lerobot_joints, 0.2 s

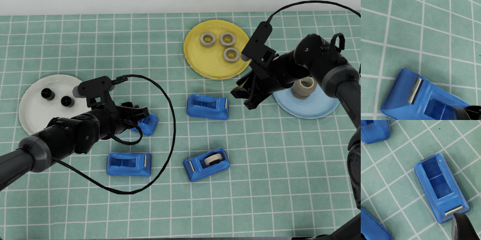R joints 6 101 -67 36 53 -74, 351 -164 125, 18 51 -84, 84 -52 -14, 23. L joints -32 89 -42 -23 3 -19, 312 85 91, 54 -33 -77, 4 -91 42, 25. Camera -1 0 858, 35 -3 -93, -3 -100 3
{"right_j1.pos": 5.8, "right_j2.pos": 100.7, "right_j3.pos": -66.9, "right_j4.pos": 36.1, "right_j5.pos": 52.9, "right_j6.pos": -74.1, "right_grip.pos": 23, "left_j1.pos": -32.0, "left_j2.pos": 88.6, "left_j3.pos": -41.6, "left_j4.pos": -23.3, "left_j5.pos": 3.2, "left_j6.pos": -18.9, "left_grip.pos": 25}

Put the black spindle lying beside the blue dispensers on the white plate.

{"right_j1.pos": 7.7, "right_j2.pos": 97.7, "right_j3.pos": -64.8, "right_j4.pos": 32.8, "right_j5.pos": 54.4, "right_j6.pos": -78.6, "right_grip.pos": 22, "left_j1.pos": -29.1, "left_j2.pos": 85.5, "left_j3.pos": -34.8, "left_j4.pos": -24.7, "left_j5.pos": -5.1, "left_j6.pos": -16.8, "left_grip.pos": 22}
